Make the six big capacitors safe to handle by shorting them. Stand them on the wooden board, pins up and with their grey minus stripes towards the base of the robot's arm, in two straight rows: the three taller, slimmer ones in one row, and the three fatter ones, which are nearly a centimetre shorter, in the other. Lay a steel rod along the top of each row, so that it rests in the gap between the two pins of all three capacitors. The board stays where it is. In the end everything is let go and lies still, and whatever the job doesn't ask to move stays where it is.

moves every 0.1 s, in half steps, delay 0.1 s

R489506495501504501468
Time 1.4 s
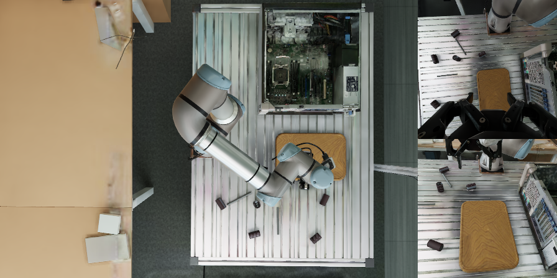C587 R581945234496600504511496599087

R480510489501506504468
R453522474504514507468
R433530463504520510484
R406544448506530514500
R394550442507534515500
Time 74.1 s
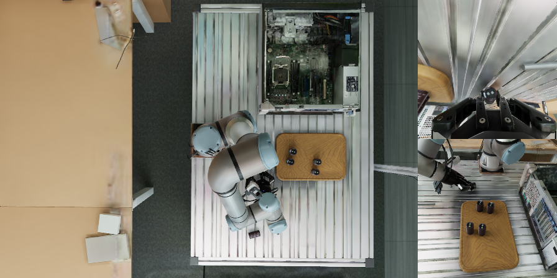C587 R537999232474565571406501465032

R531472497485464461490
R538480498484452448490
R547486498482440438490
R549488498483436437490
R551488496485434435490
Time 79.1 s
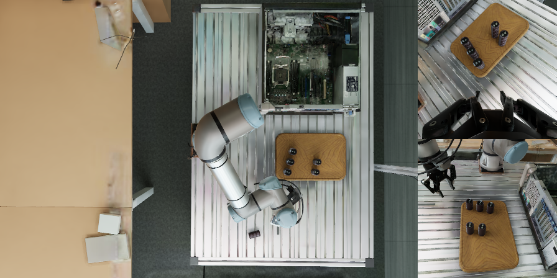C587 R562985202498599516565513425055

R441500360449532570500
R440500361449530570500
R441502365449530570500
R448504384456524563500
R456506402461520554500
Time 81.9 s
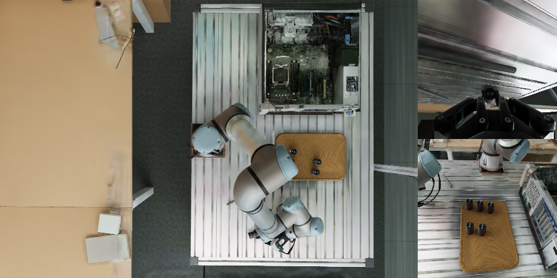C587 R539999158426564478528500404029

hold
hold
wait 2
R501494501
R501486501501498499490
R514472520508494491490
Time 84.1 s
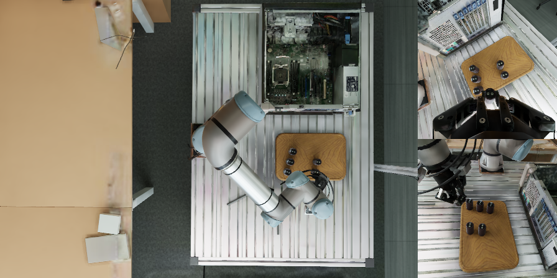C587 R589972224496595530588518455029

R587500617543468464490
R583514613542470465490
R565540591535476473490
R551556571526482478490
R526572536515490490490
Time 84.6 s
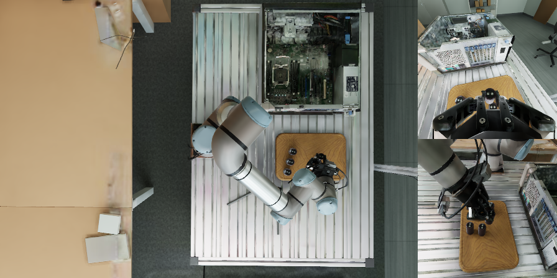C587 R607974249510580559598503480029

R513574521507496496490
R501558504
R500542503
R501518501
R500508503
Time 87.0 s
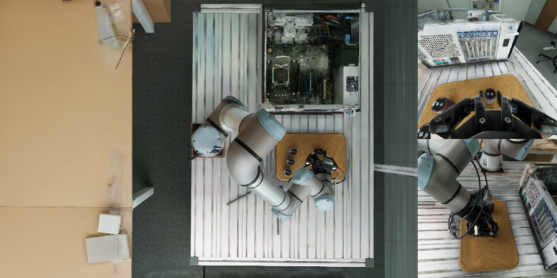C587 R609991253511576564598501482038

R500492500
R500484500
R499464499
R497450497
R477444483494506503500
R459448474490510504500
R423464453485520510500
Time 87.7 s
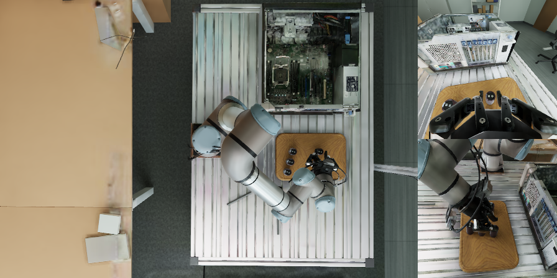C587 R607982251511577562598502481038

R403480442480524512500
R381496427478530515500
R377502423476532516500
R371508420476534516500
R373510422476534516500
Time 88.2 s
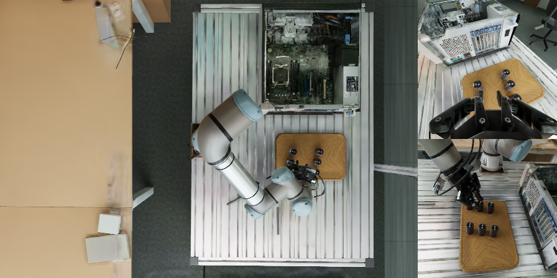C587 R584979237514587547591507460038

R373512422476534516500
R373512422478534517500
R371514420478534517500
R373514422478534517500
R373514422476534516500
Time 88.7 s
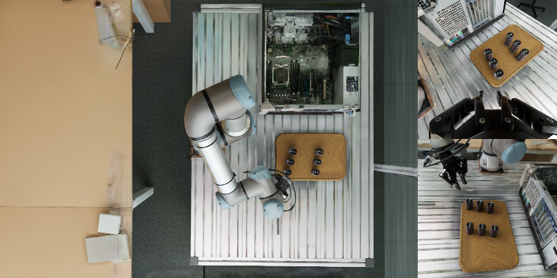C587 R554982219512596526576508436038

R371512423478536515500
R371514423478536515500
R373514424479534516500
R391518434482528513500
R407518444486524512500
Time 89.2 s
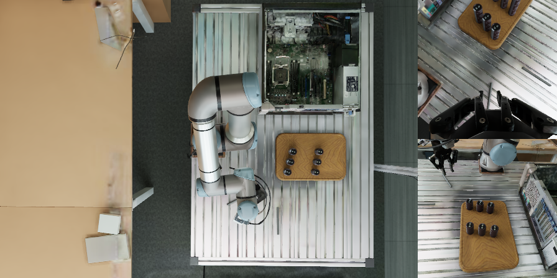C587 R523985200503600505553503416038

R441516466490516507500
R461514479494510506500
R486508495
R491504497
hold
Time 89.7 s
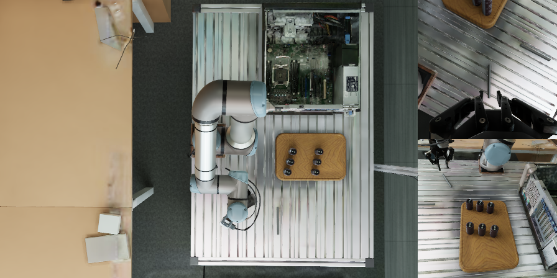C587 R515988195500600501547501412038

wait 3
R500512503
R501522501
R501548501
R501564501
R501568501
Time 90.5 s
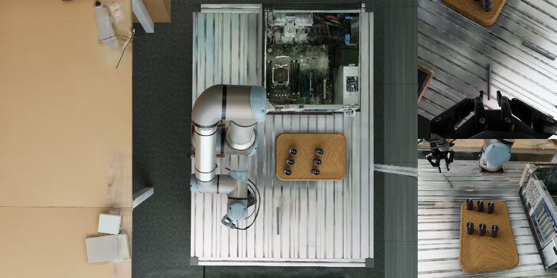C587 R515993195500600501547501412038

R500558500
R500536500
R500522500
R501508499500500500462
R500506500500500500462
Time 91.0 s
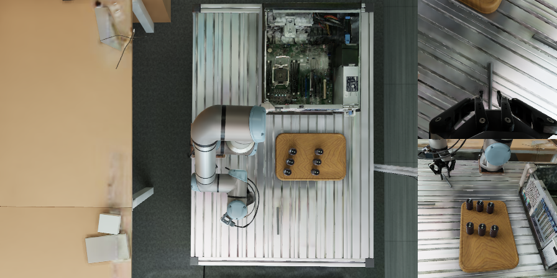C587 R515999195500600501547501412038

R500502500500500500463
R500500500500500500478
R500500500500500500491
R500500500500500500491
R500500500500500500491
hold
R503492500
R504484501
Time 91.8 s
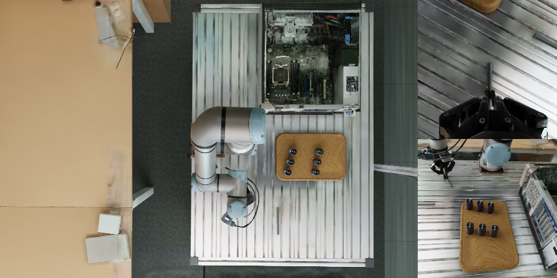C587 R515999195500600501547501412010

R523468514500490500491
R541460526500482500491
R577452550497468500491
R599454565497462500491
R619452579500454500491
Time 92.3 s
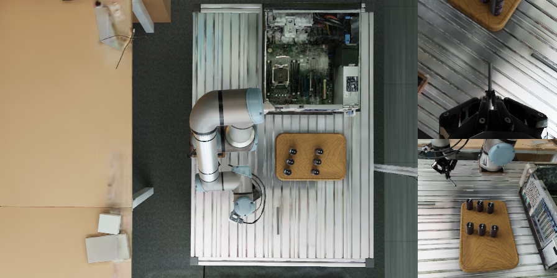C587 R524996201500600501558501418010

R622452578501452501491
R624450581500450500491
R624450581500450500491
R626458583500450500491
R627468584500450500491
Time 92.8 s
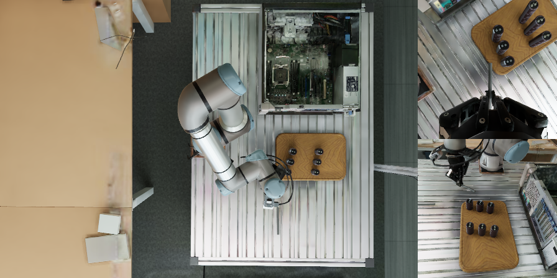C587 R552985219499600500584501446010

R612488577500456500491
R597500566500462500491
R563510541500474500491
R541510526500484500491
R516506510500494500491
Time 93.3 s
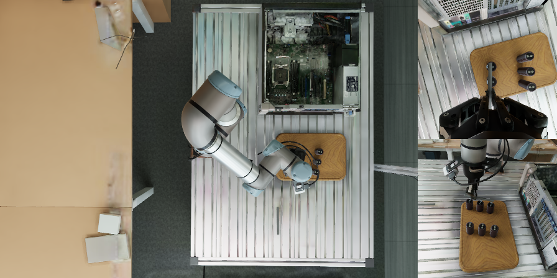C587 R574983234499600500597501475010

R510502504
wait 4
R500504500
R500508500
R500514500
R499516501
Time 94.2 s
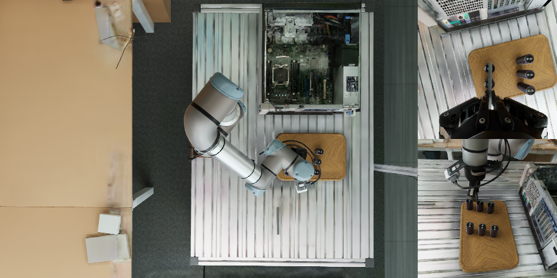C587 R576985234499600500597501476010

R499514501
R499510501
R499506501
R499504501
R499502501503500500514
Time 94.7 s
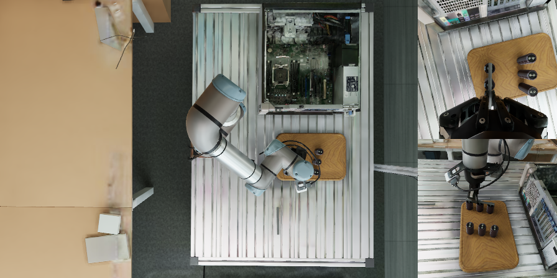C587 R576986234499600500597501476010

R499502501503500500510
R499502501500500500510
hold
hold
hold
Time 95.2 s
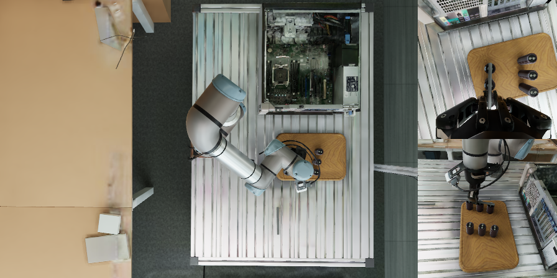C587 R575987234499600500597501476020

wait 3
R499496496
R498490490500498500500
R495486465500496500517
R495482442500492500517
R487486404500490500516
R484492384500488500500
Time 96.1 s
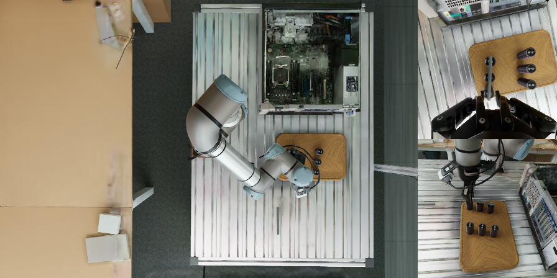C587 R574984227499600501598501479035

R479500363500486500500
R479502360500484500500
R478504356499484499500
R478504356499484499500
R479508358499484499500
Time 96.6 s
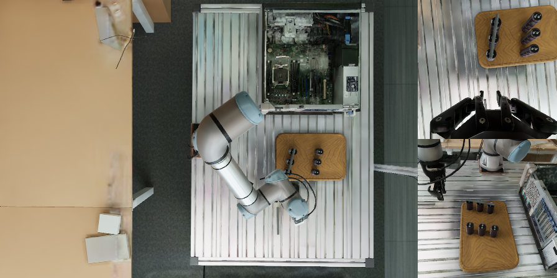C587 R569985194499600500600501491037

R481508359500484500500
R482510380500488500500
R487512398500490500500
R492512436500494500500
R495512459
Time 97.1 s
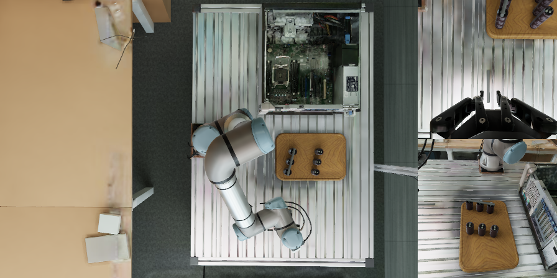C587 R565987170499600500600501500037

R498506484
R500502492
R501498496
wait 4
R500510500
R500522500
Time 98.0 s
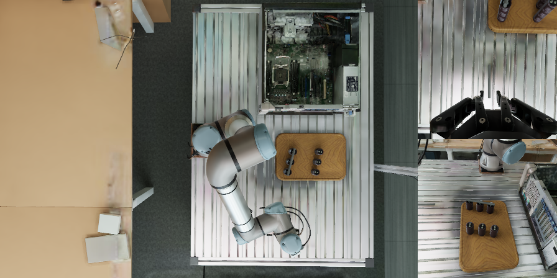C587 R565988166499600500600501501037

R500548503
R500564503
R500568503
R500558503
R500538503
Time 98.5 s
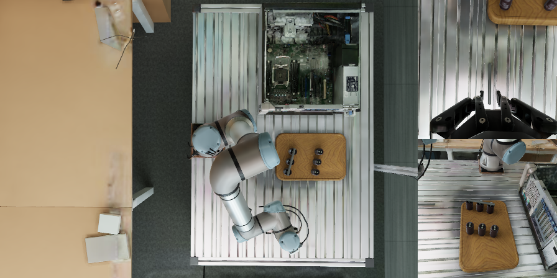C587 R565999166499600500600501501037

R500524503
R499510501500500500464
R499506501500500500464
R499502501500500500465
R499500501500500500480
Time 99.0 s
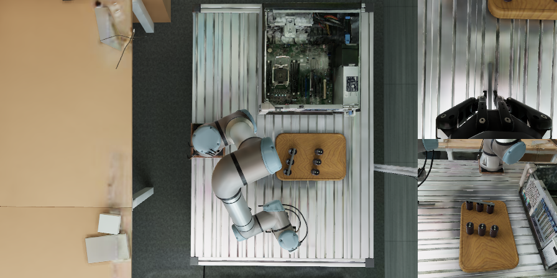C587 R565999166499600500600501501015

R499500501500500500491
R499500501500500500491
R501500501500500500491
R501500501
R500494503
R501486504
R513472521
R523462536500502500491
R544454570500506500491
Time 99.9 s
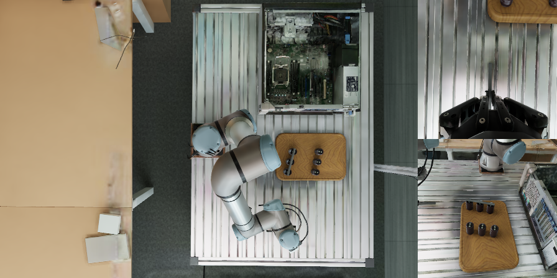C587 R566999168499600500600501501010

R554454591500508500491
R568454613500510500491
R570454618500510500491
R573452623500510500491
R571450622500510500491
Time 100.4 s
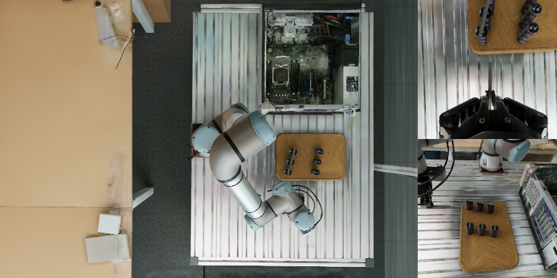C587 R579990191499600500600501494010

R573452620500510500491
R574452619499510499491
R576464620499510499491
R574472622500512500491
R564490606500510500491
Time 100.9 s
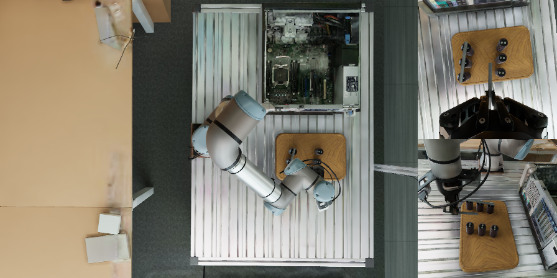C587 R596981218500600500599500486010

R555502592500508500491
R535510559
R525510535
R510506513
R506502506
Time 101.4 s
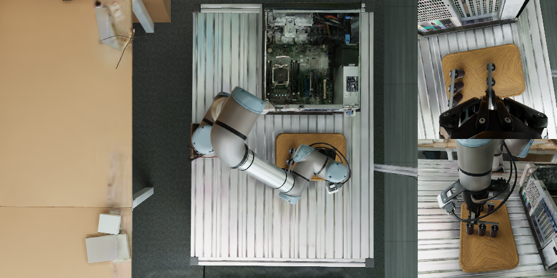C587 R605982234500600500598501482010

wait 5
R503502500
R503508500
R503512500
R501518501
R500516503
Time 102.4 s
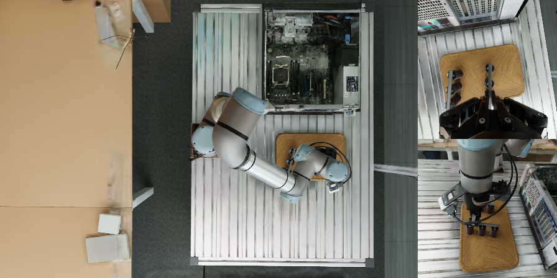C587 R606983234500600500598500482010

R500512503
R499506501
R497506503
R497504503500500503514
R499504501500500503510
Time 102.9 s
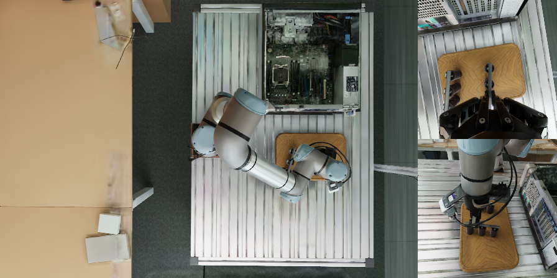C587 R606984234500600500598500482010

R499502501501500501510
hold
hold
hold
hold
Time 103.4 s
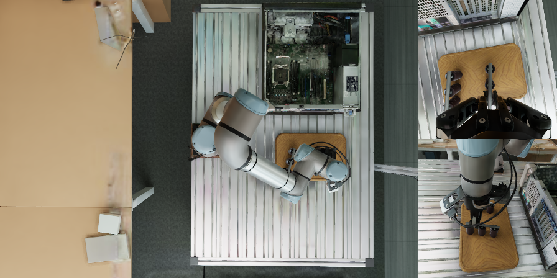C587 R606985235499600501598501482020

R501494499
R501488499
R500468500
R500452500
R500422500499500499540
R500406500500500500540
R500394500500500500540
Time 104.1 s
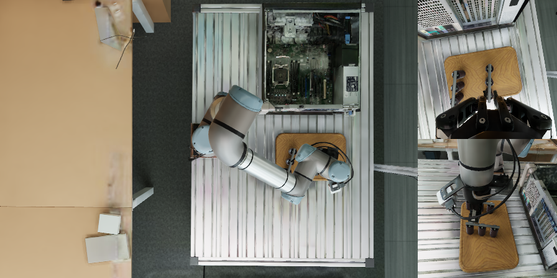C587 R606972235499600500598501482033

R500400500500500500540
R500424500500500500540
R500448500500500500530
R501478501500500500518
R501490501500500500506
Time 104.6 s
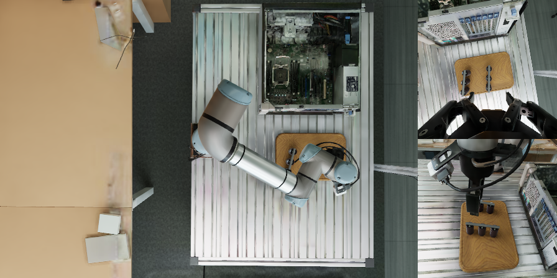C587 R606957234499600500598501482084

hold
hold
hold
hold
hold
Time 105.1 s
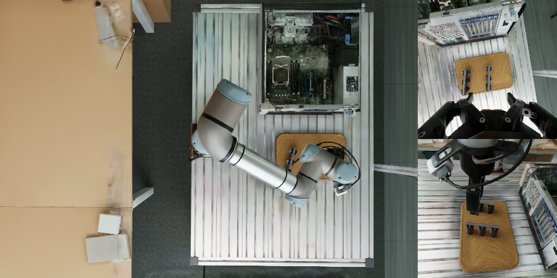C587 R606956235499600500598501482087

hold
hold
hold
hold
hold
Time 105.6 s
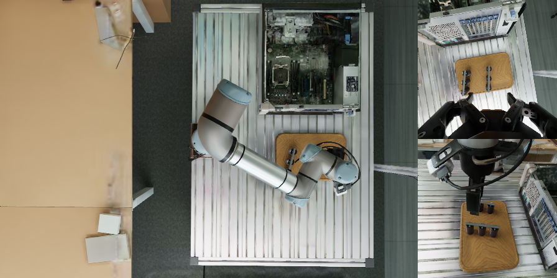C587 R606956235499600500598501482087

hold
hold
hold
hold
hold
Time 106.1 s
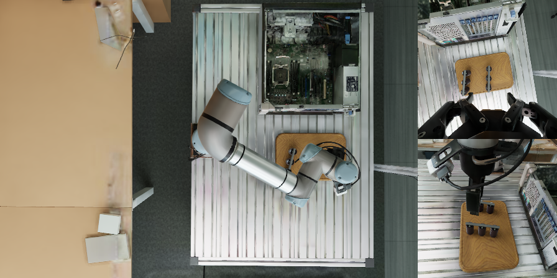C587 R606956235499600500598501482087

done
